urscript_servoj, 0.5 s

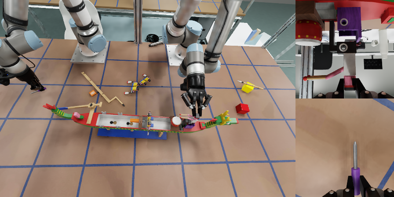R joints 43 -82 133 -142 -89 13, 374 -582 40, 1 -1 -100, -87 -49 0, 13. L joints -84 -116 -134 55 80 182, 618 259 235, 96 -7 -26, 6 100 -1, 18. Camera 816 17 706, -50 7 -86, 2 100 6
servoj([0.7418, -1.4399, 2.3257, -2.4852, -1.5553, 0.2261]) # right
rq_move(219) # right
servoj([-1.4648, -2.0225, -2.3465, 0.9681, 1.3889, 3.1711]) # left
rq_move(202) # left

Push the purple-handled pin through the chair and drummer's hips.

rq_move(255) # right
servoj([-1.4661, -2.0490, -2.3464, 0.9935, 1.3882, 3.1710]) # left
rq_move(255) # left
